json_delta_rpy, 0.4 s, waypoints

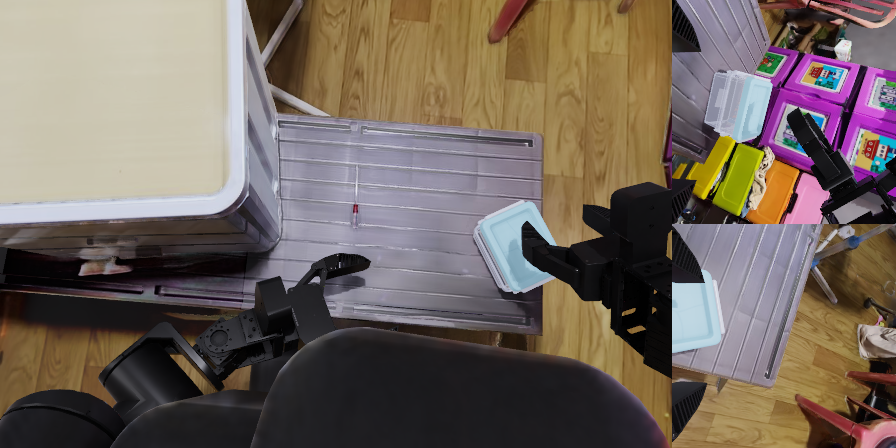R 303 -243 159, 60 20 -78, 34 -94 2, 78. L 187 -30 141, 38 -90 -21, -87 -42 26, 94. Camera 146 43 832, 19 2 -98, 8 -100 0

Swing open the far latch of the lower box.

{"right": {"position": {"x": 19.3, "y": 28.4, "z": -32.0}, "rotation": {"roll": -10.8, "pitch": 27.4, "yaw": 3.7}, "grip": 0.82}}
